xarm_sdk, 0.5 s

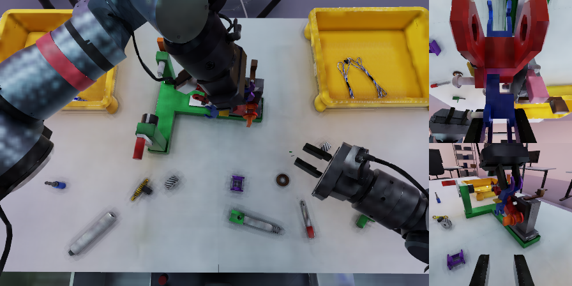R 263 -180 125, 56 80 -20, 82 -57 1, 24. L 383 -49 167, -5 -49 -87, 99 -10 0, 28. Camera 143 3 602, 29 0 -96, 1 -100 0
right.set_servo_cartesian([262.8, -179.7, 124.9, 176.8, -78.5, 58.1])
right.set_gripper_position(452)
left.set_servo_cartesian([382.8, -49.1, 166.7, 179.9, 29.2, 84.0])
left.set_gripper_position(523)

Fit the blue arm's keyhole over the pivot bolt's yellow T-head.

right.set_servo_cartesian([262.7, -179.7, 124.8, 176.7, -78.4, 58.2])
right.set_gripper_position(458)
left.set_servo_cartesian([383.1, -54.0, 164.4, 179.5, 23.9, 83.6])
left.set_gripper_position(0)
